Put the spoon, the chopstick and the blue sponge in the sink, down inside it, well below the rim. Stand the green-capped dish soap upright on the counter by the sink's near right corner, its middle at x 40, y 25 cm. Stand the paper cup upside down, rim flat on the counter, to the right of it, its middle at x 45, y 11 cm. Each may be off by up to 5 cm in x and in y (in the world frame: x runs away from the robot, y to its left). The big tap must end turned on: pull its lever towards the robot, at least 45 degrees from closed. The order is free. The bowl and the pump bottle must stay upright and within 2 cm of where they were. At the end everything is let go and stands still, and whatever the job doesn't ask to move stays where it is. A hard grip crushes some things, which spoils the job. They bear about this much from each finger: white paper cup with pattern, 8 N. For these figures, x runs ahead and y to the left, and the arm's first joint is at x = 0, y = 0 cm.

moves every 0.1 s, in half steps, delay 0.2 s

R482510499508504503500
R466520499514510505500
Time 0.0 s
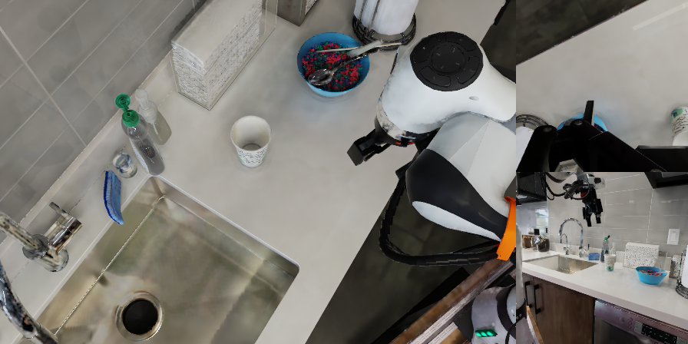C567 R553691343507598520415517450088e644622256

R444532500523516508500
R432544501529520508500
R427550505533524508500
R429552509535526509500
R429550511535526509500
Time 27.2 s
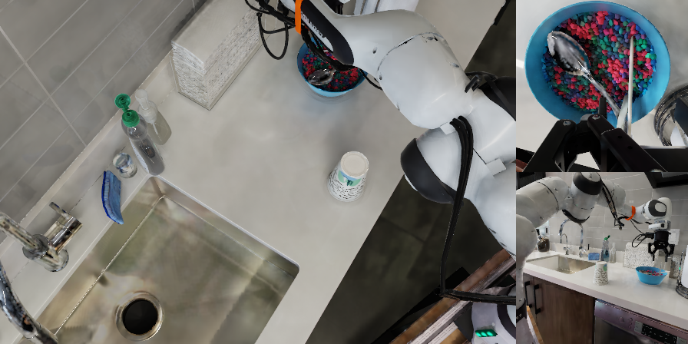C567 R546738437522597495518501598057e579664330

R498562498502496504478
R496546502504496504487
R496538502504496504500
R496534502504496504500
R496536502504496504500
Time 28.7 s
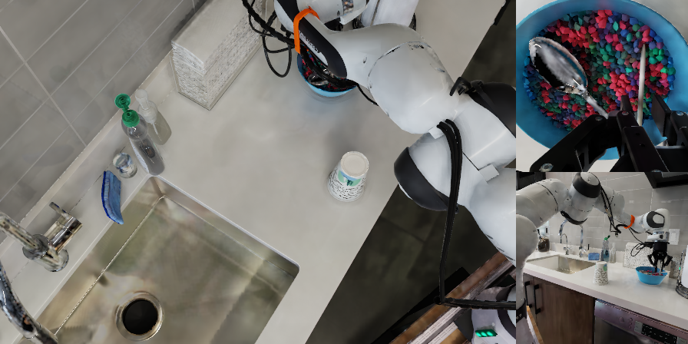C567 R548750436523597495517501599026e576666328

R496510502
R498506500
hold
hold
hold
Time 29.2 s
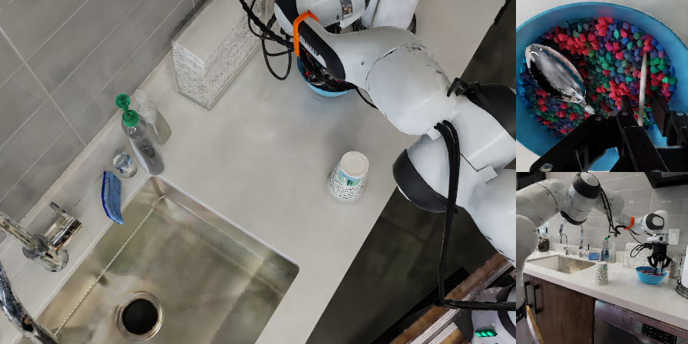C567 R547753436521598496515500599026e576666328

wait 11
R500498500500500500474
R500498500500500502474
R500498500500500502476
R500498500500500500486
R500500500500500500495
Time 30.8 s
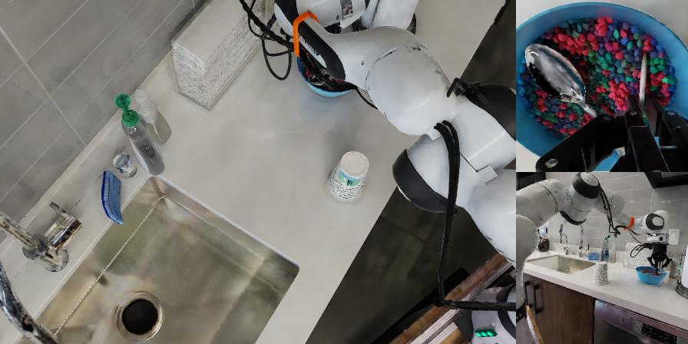C567 R547753436521598497515500599010e576666328

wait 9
R508486499
R516470499
R518454499
R518442497
R514422495
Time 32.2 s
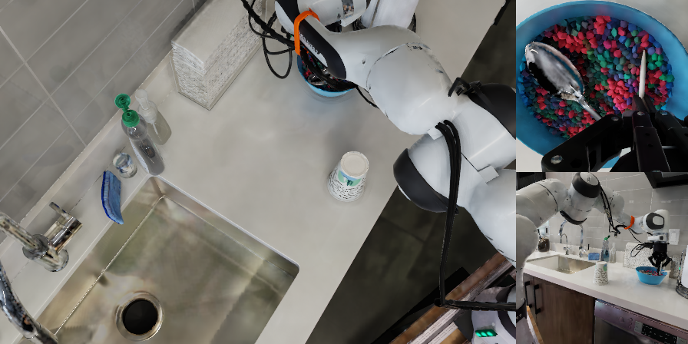C567 R548750437520598497515500599004e576665328

R513406491
R505400486
R497398482498496496496
R487416463498492496496
R480434444498488496496
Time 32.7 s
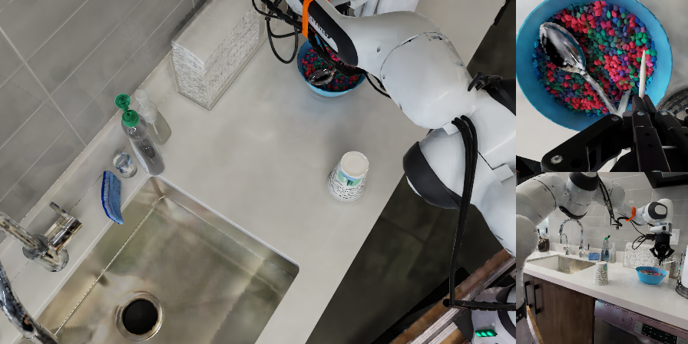C567 R549735437518598497515500599004e579659326

R474460424496486494496
R473482408496484494496
R473496400496484496496e504436424
R475504400498482498496e512432423
R477504402498482500496
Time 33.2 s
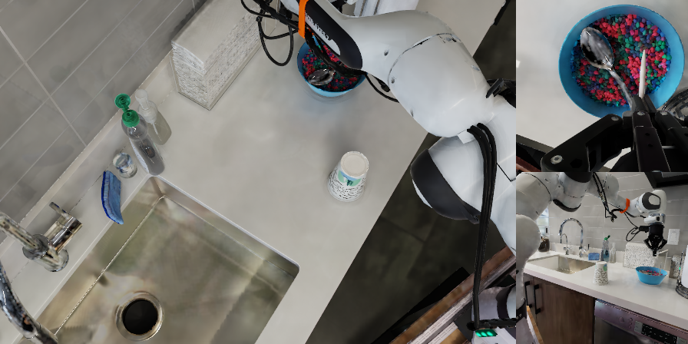C567 R542727427518598498507501600004e579653319

R473504402498482502496
R473504402500482504496
R471502406500482504496
R473502406500480504496
R473500408500480504496
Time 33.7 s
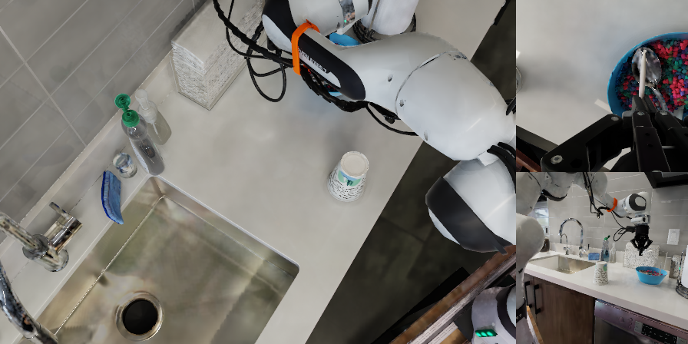C567 R535729410518598498496502600004e580644307

R475498410502482504496
R474498412502482504496
R474498412502482504496
R474496416502484504496
R474496418502484504496
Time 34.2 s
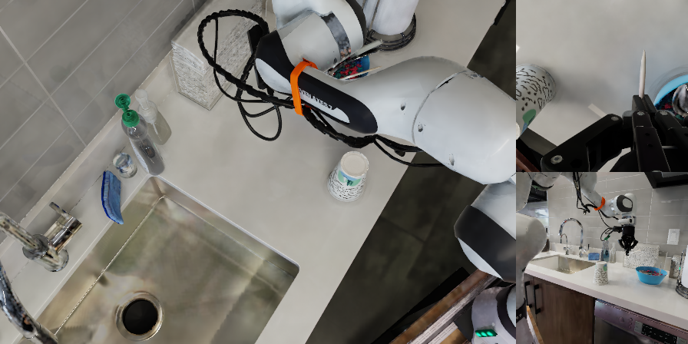C567 R527730392516599499483504598004e584636298

R472496418502486504496
R472496420504486504496
R470496420504486504496e549468484
R470496420504488504496e547470487
R470494422504488506496
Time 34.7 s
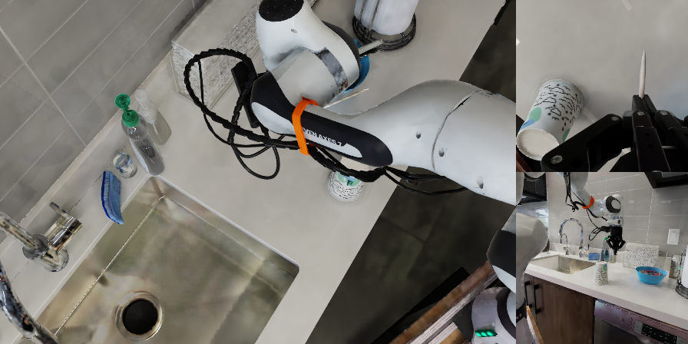C567 R520732375514599499470505595004e589631291

R470494424504488506496
R468494423504488506496
R468496423504488504496
R467496425504490504496
R467498425504490504496
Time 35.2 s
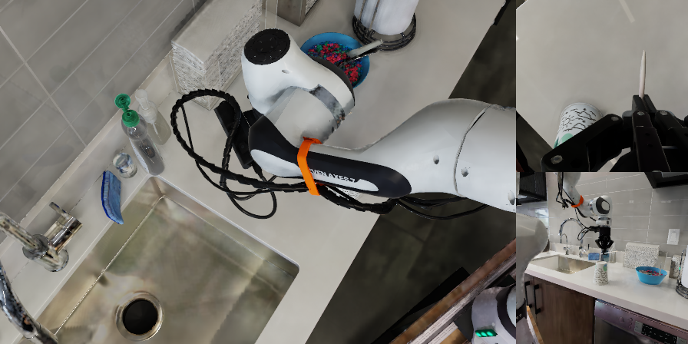C567 R512733358512599500458505590004e594628288

R467498429504490504496
R467500429504488504496
R467502431504488504496
R467502433504488504496
R465504433506488504496
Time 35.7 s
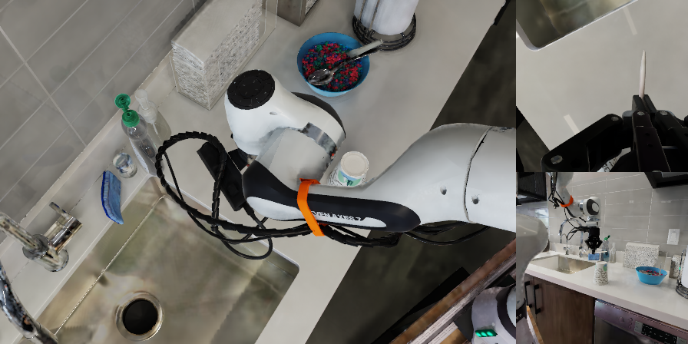C567 R505735340509600499447506585004e596626285

R463504433506490504496
R463504433504490504496
R463506433504490504496
R461508433504490504496
R459512435504490506496
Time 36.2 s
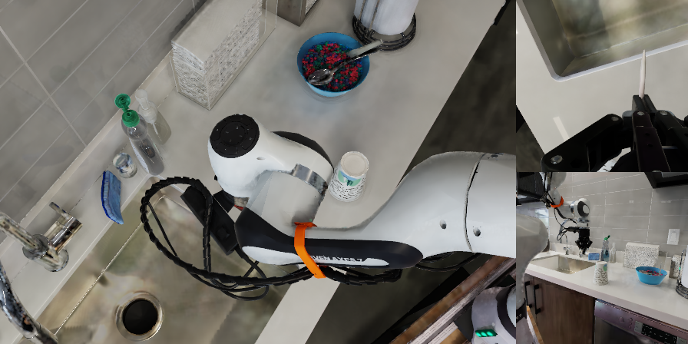C567 R497737322507600500436505577004e596626281

R457516435504490506496e487508489
R455518434504490504496
R455520436504490504496
R452522442504490504496
R448524444504490504496
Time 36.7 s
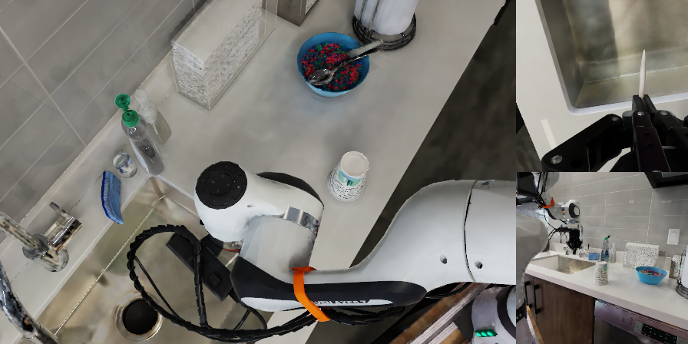C567 R491739306504600500428503569004e595627278

R446528444504490504496
R440532441502490502496
R440542441502490502496
R440550445502488504496
R443564454502490504496
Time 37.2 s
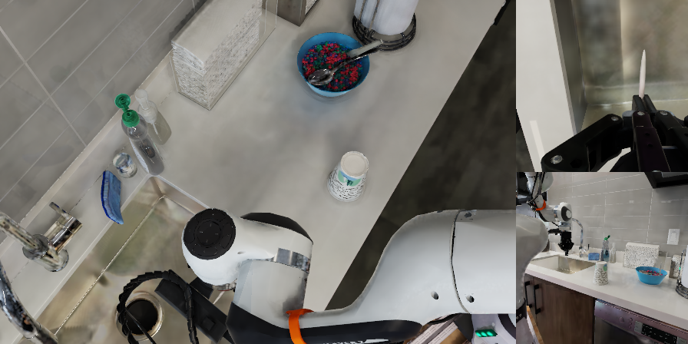C567 R485743290502600499421502561004e591629274

R447574460502490502496
R452584472502492502496
R455592481504494502496
R460598493
R466602499
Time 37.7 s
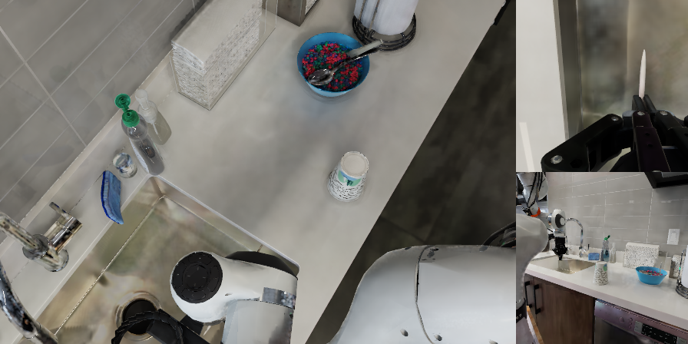C567 R479756279501600499416501555004e584635269

R469604508e440558496
R473604512e440558502
R473604516
R474602520
R475604518
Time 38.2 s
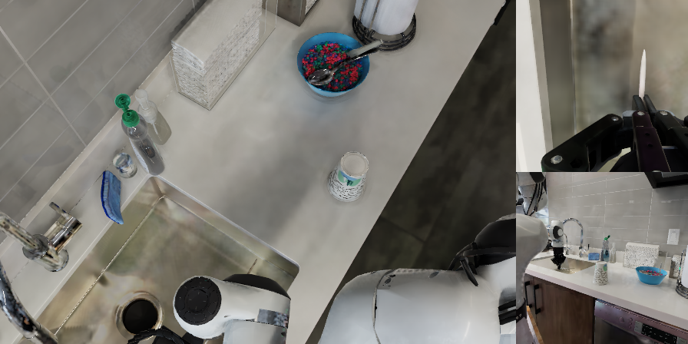C567 R478772277501600500415500553004e577642267

R475606514
R475578514
R475572514
R475564514
R475562512
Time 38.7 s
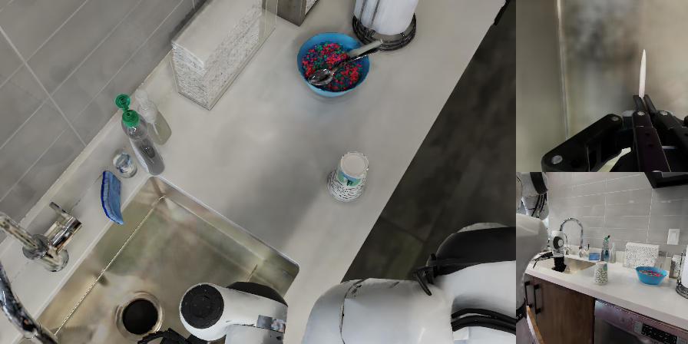C567 R478789277501600501416500554004e570650266

R477552512
R477548514
R479544514
R479540514
R481538513
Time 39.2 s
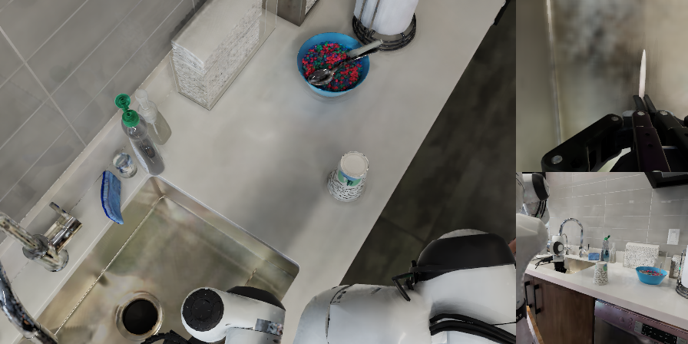C567 R478797277501600501416500554004e566656266

R481536513
R481536513
R481534513
R481532513
R481528513
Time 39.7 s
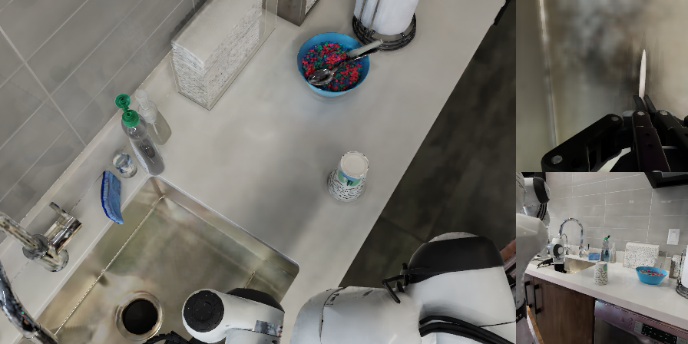C567 R478801277501600501416500554004e564658266

R483522513
R483518513
R483516515
R483514513
R483514513
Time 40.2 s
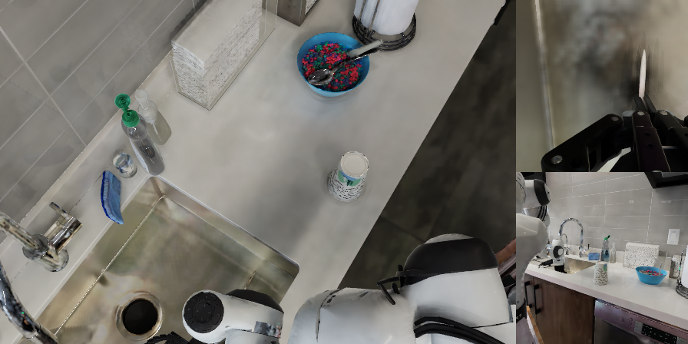C567 R477803277501600501416500554004e563660266

R487514513
R491512509
R494506504
hold
R500498496
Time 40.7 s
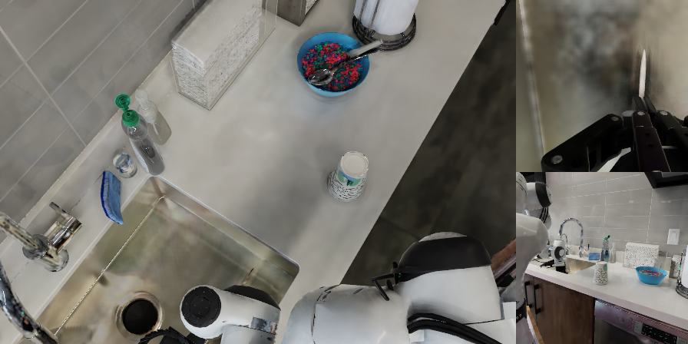C567 R475805280500600501416500555004e562662267

R502496496
R504496498
R504496500
R504496500
R504496500
R504496500
R504496500
R504496500
R504496500
R504496500
R504496500
R504496500
R504498500
R506498500
R506498500
R506500500
R504500500500500500520
R504500500500500500520
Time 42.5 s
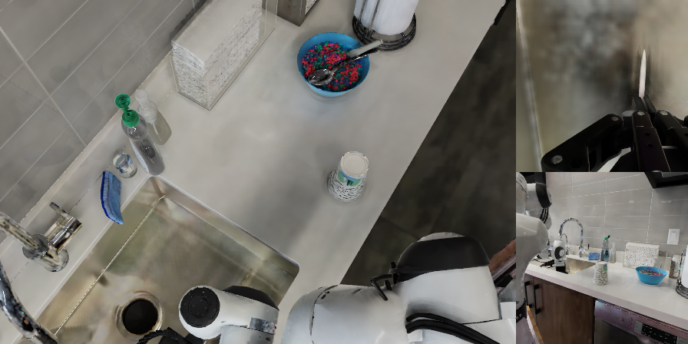C567 R475805279500600500416500554004e562663267

R502500500500500500519
R500498502500500500510
R500500502
R500500500
hold
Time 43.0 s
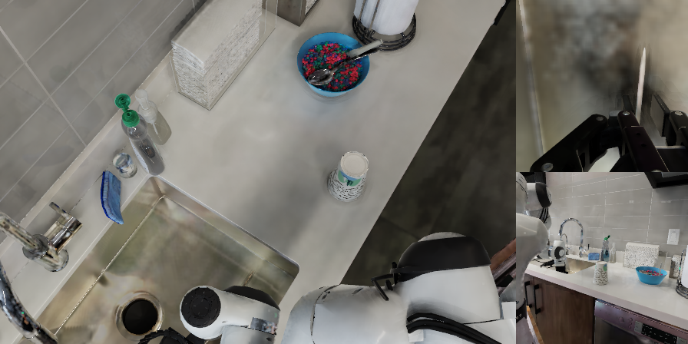C567 R475805279500600500416500555025e562661267

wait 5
R500468502
R500434504
R504390504
R510358505
R516340507
R521334510
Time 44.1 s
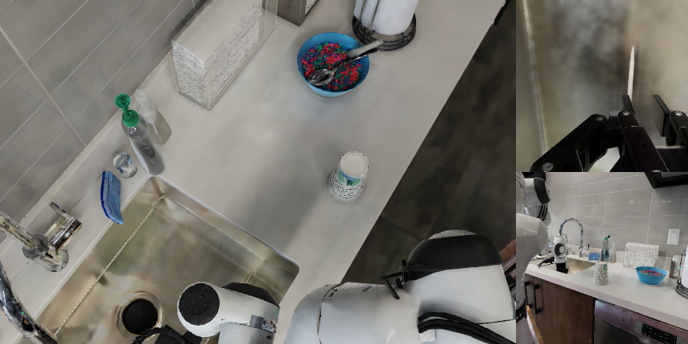C567 R474796279499600500416499555025e565657267

R530340524
R535346539502504494500
R544362561504508494500
R546374580506510494500
R546402586506510494500
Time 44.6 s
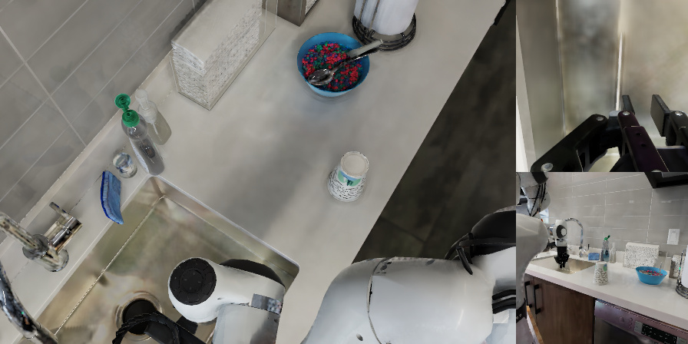C567 R476763284499600499416500555025e578640270

R544424583506510494500
R540444581508510495500
R538456583508510495500
R536462585508510495500
R534464589508510495500
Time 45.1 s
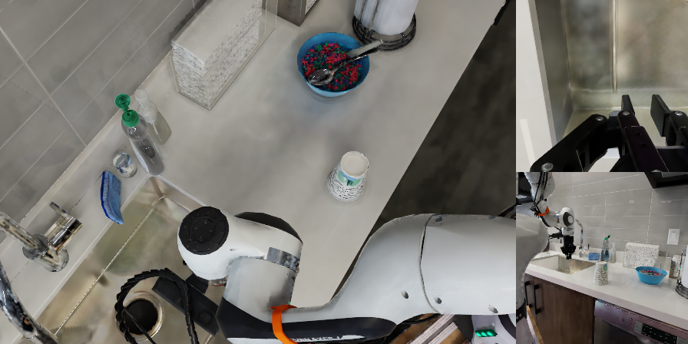C567 R484748299502600500419501559025e588631276

R533464591508510495500
R533462591508510495500
R533464591506510494500
R535464591506508494500
R535466593508508497500e522488534
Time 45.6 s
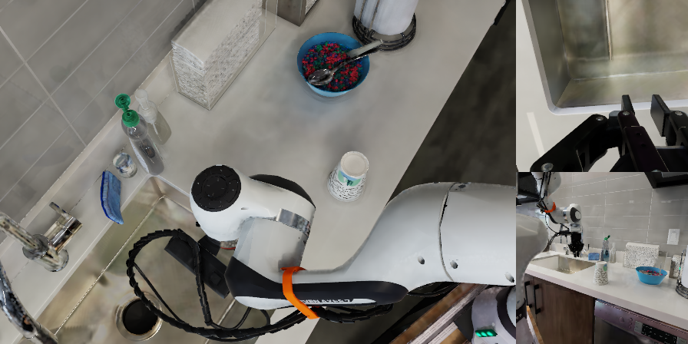C567 R490743314505600502423502564025e592629280

R535468595508506497500
R537470593506506496500
R537470591506506494500
R538474589506506494500
R537474591508506495500
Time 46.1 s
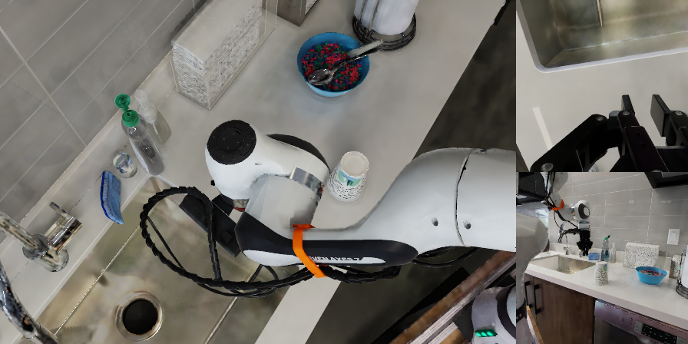C567 R498738331507600504428502569025e595627285

R537476595508506495500
R539478597508506495500
R539480597508506495500
R539480597508506495500
R539482597508506495500
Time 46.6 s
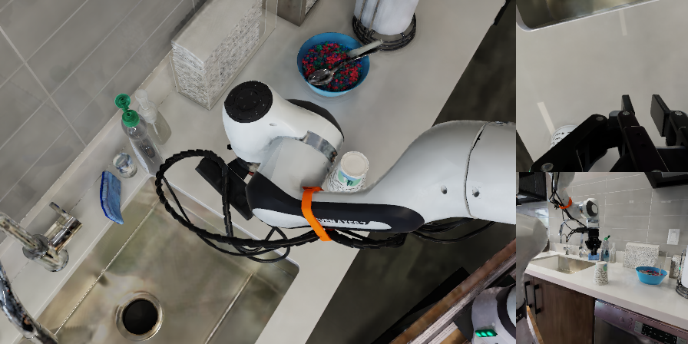C567 R506736346509599505432503573025e597626288

R539482597508506495500
R539482599509506493500
R539484601509506493500
R537486603511506493500
R534488605511506493500
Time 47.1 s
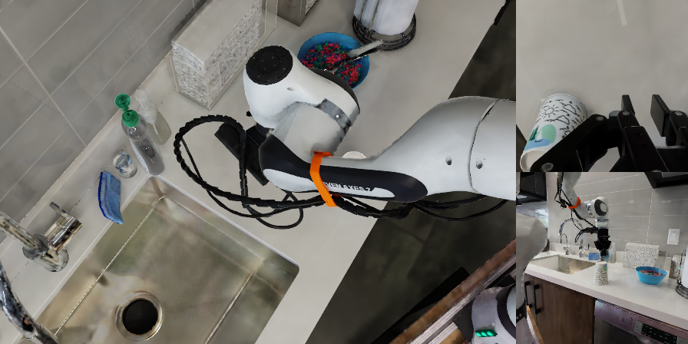C567 R515735361511599505436503577025e598626292

R534490607511506491500
R532492611511506491500
R532494611511506489500
R532496611511506489500
R532496611511506489500e465526536
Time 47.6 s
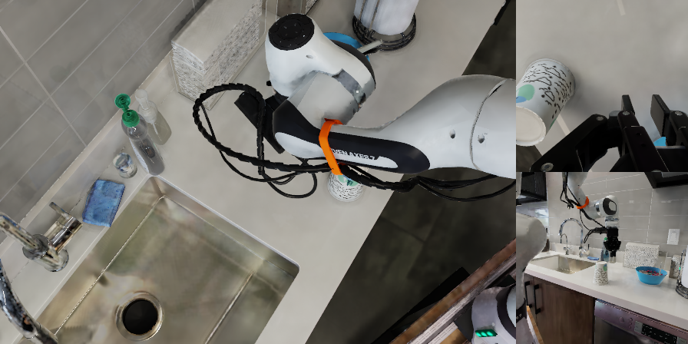C567 R524734376512599507440502580025e598627295

R532496611509506491500e465528538
R532494611509506491500
R532494611509506491500
R530496607509506489500
R528498606507506488500
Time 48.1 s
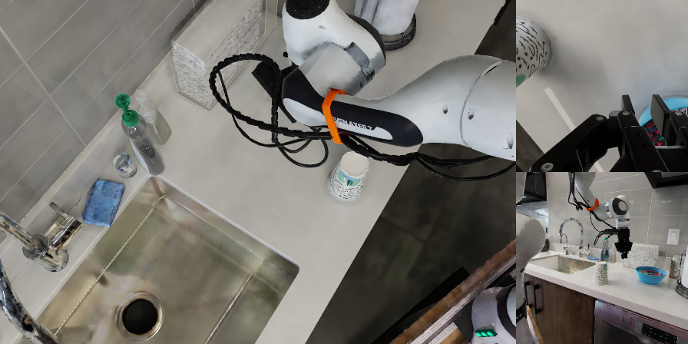C567 R533734393515598509445501583025e595629300

R528500606507506490500
R528500606507506490500
R516500583505504492500
R512500577505504492500
R509498571505502492500
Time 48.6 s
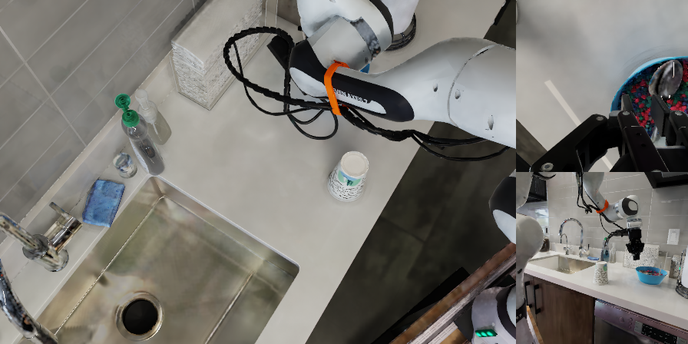C567 R541735406518598510449500586025e593632305

R509498569505502492500
R506498561504502494500
R504500556504502494500
R502500550502502494500
R501500546502502494500
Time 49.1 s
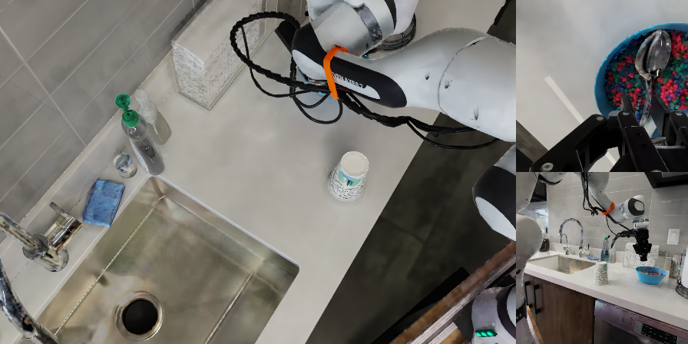C567 R545735415520597511451500587025e590635308

R501498544502500494500
R499498544502500494500
R499498542502500494500
R499500542502500494500
R499500538
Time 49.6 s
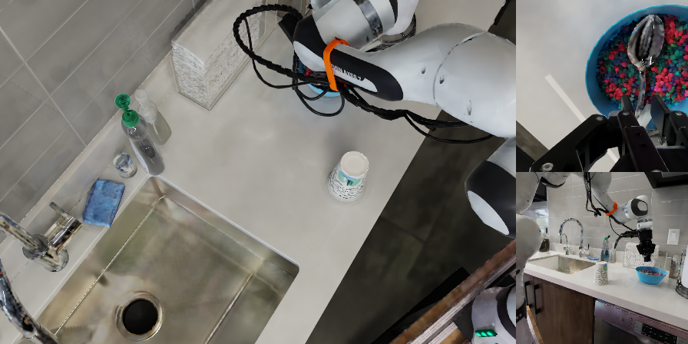C567 R547735419521597511452500588025e589637310

R496500534
R494500528
R492500525
R490500523
R490500523
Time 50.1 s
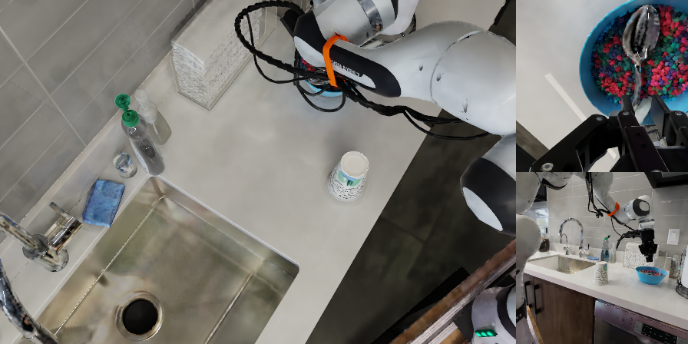C567 R548735421521597512453500588025e589638312

R490498521
R491498517
R491496509
R494496504
R496496500
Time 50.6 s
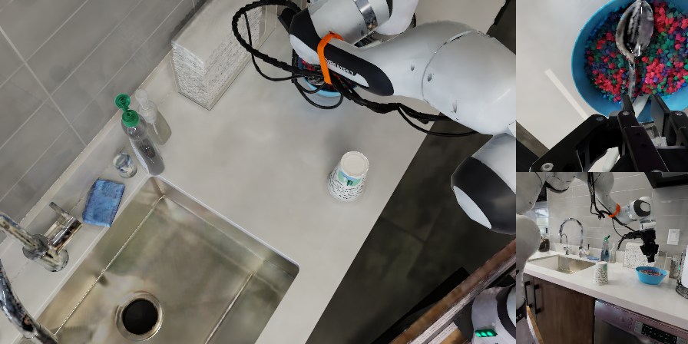C567 R547735424523596512452500588025e587640313

R498498496
R500498496
R500500494
R500500496
R500498496
R502498496
R502498496
R502498496
R500498496
R500498496
R502500496
R502500496
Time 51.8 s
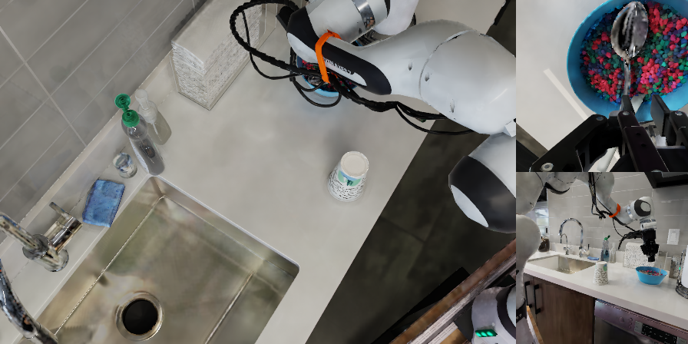C567 R546735425523596513452500588025e586641314

R502502496
R502502496
R502502496
hold
hold
hold
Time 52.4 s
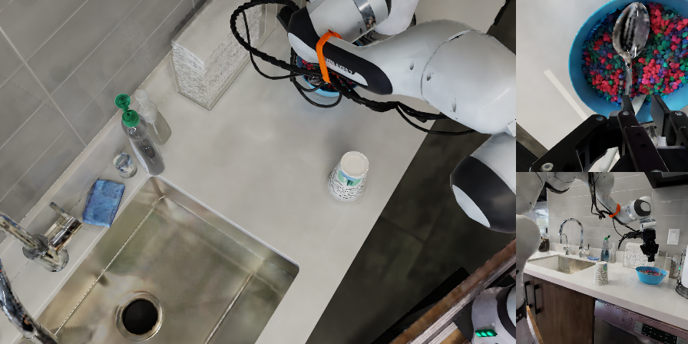C567 R547735424523597512452500588025e587641313

R504518502
R508536505
R511552509
R511562517
R507550519
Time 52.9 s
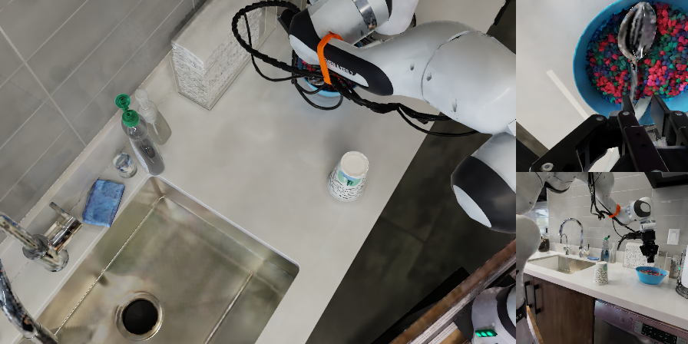C567 R548737423523597511452502588025e587641313

R506550523
R502546522
R502546524
R500536522
R500532522
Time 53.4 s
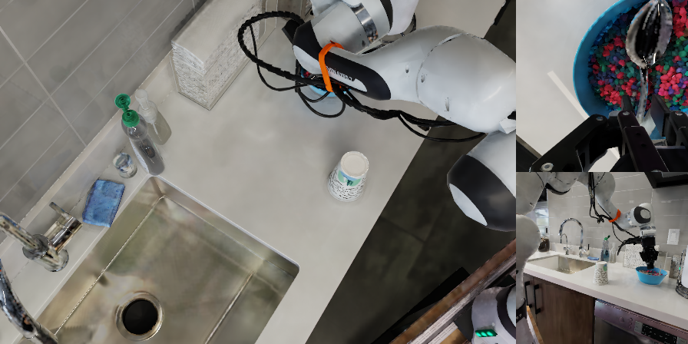C567 R550745423523597510453502588025e586642314

R498530522506496500500
R498530522504496502500
R500530522
R502530522
R502530524
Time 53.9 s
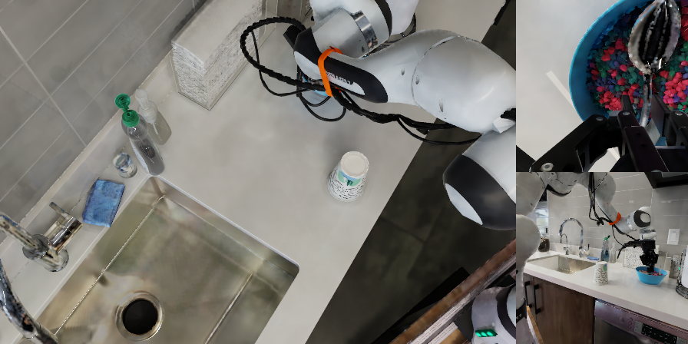C567 R551749423523597510452502588025e585643315

R500526522
R496520522
R497516520
R497514520
R497514520
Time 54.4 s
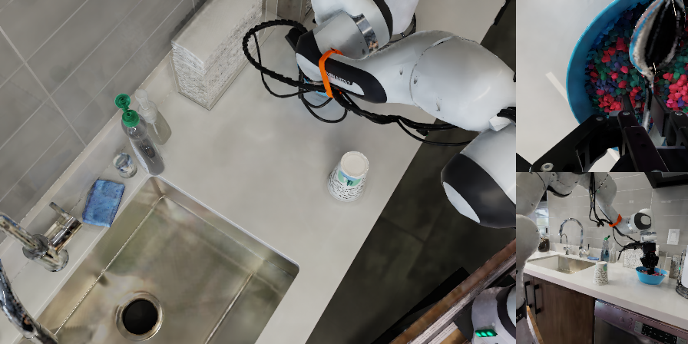C567 R552751424523597510452502588025e585644316

R497514520
R497512518
R497508514
R497502510
R497496508
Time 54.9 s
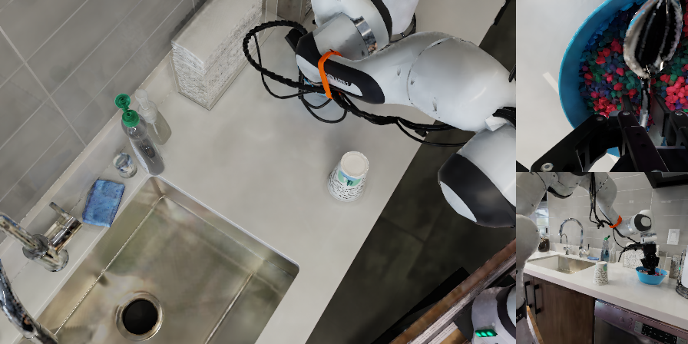C567 R552753425522597512452501587025e584644316

R498494506
R498494504
R500496502
hold
hold
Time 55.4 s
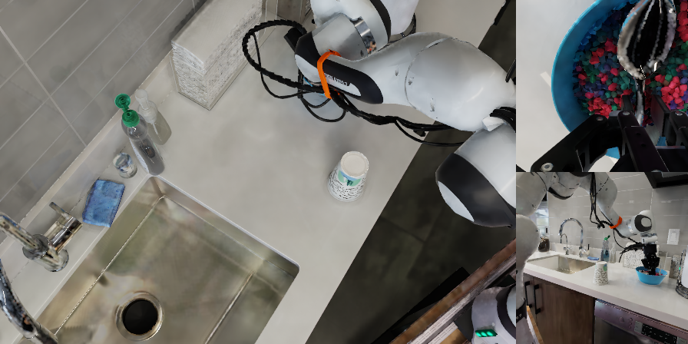C567 R551753426522597513451500587025e584645317

hold
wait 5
R500500498500500498476
R500500498500500498476
R500500498500500498478
R500500498500500498488
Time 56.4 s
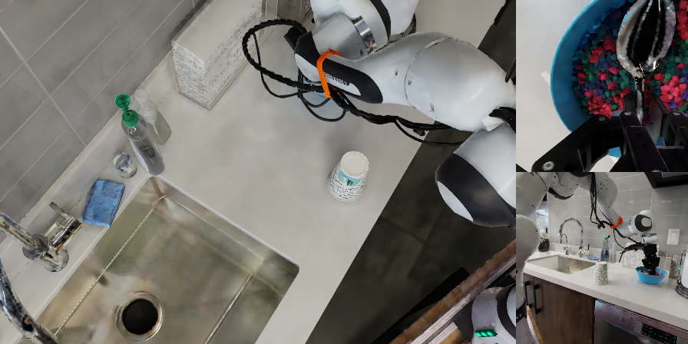C567 R551753426522597512451500587017e584645317

R500500498500500500491
R500500500502500500491
R500500500502500500491
hold
hold
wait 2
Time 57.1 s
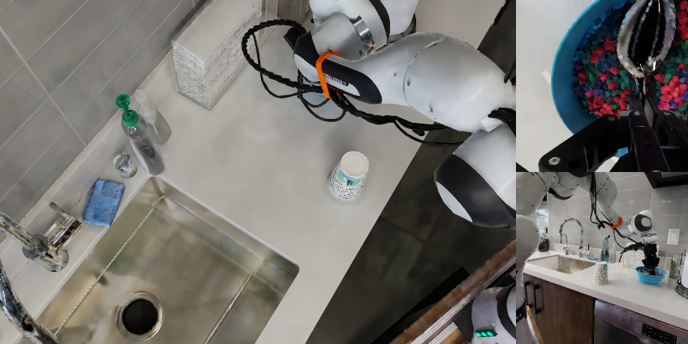C567 R551753426523597512451500587009e583645317

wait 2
R505494492500514500491
R507486486500526500491
R510470479500538500491
R508456471498546500491
R504436470498546502491
R500418470498542502491
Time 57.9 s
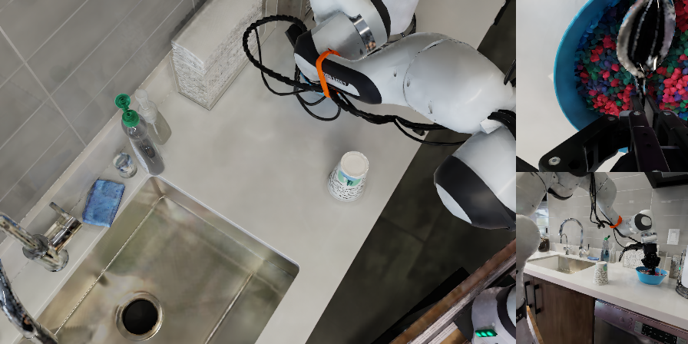C567 R553751425525596510464499593009e584645316

R498402476498532504491
R497394480496524504491
R495404480496514504491
R492418477496508502491
R484440469498502502491
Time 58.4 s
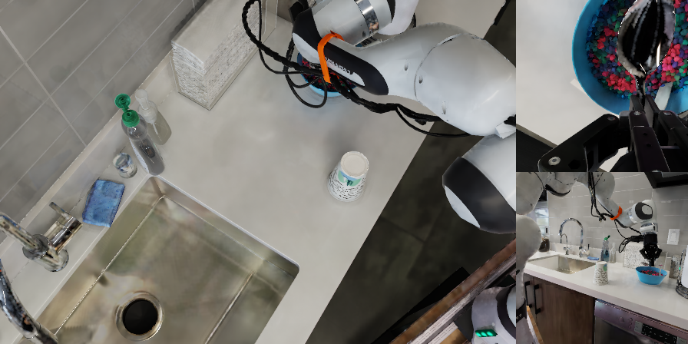C567 R553738422526596506481499598009e585642313

R479454460498498500491
R474470450498496500491
R470480444496496500491
R465488429496492500491
R460494419496490502491
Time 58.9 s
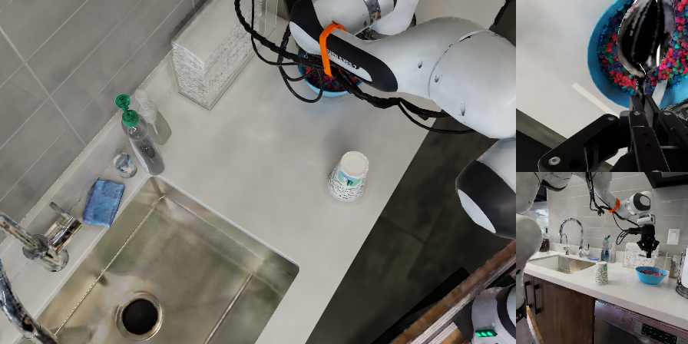C567 R548729418524597506479499598009e587638310

R458496413496490502491
R452496410496488504491
R450498412496488506491
R452498416495488508491
R452498418497488508491e540468479
